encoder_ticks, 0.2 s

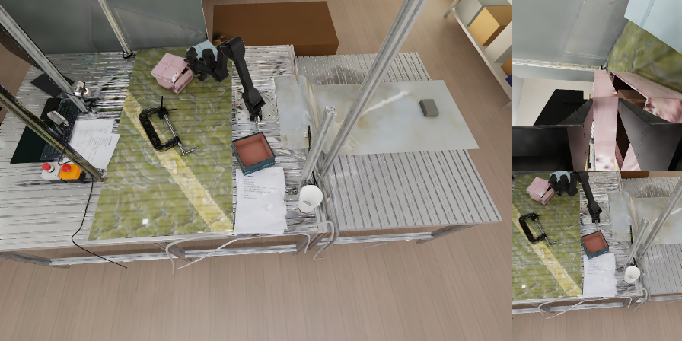R joints -133 113 37 68 -13 81, 378 -293 120, 86 -49 -14, -18 -5 -98, 26. Camera 2 865 1084, 0 -45 -89, -100 0 0
540,3337,2474,2817,1902,2967,26

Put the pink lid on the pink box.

532,3343,2463,2839,1894,2967,19
